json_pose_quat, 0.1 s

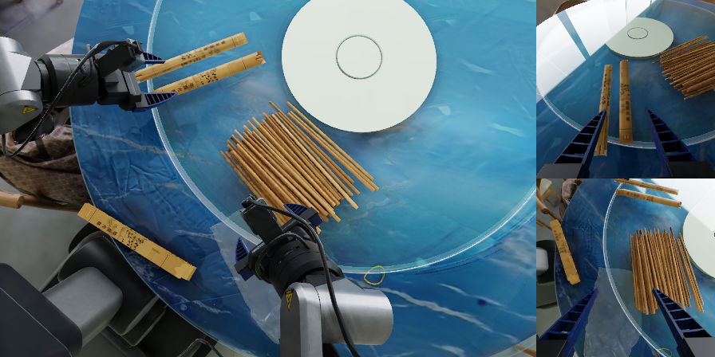R 346 -223 164, 13 49 -86, 97 -26 0, 100. L 454 128 118, 66 -39 -64, -51 -86 0, 69. Camera 337 -236 914, 11 9 -99, 62 -79 0
{"right": {"position": [0.346, -0.223, 0.164], "rotation": [0.158, -0.765, -0.589, -0.207], "gripper": 0.100}, "left": {"position": [0.454, 0.128, 0.118], "rotation": [0.112, 0.875, -0.237, 0.407], "gripper": 0.069}}

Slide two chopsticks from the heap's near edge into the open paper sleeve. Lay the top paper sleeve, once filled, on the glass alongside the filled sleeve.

{"left": {"position": [0.430, 0.145, 0.146], "rotation": [0.109, 0.874, -0.239, 0.409], "gripper": 0.089}}
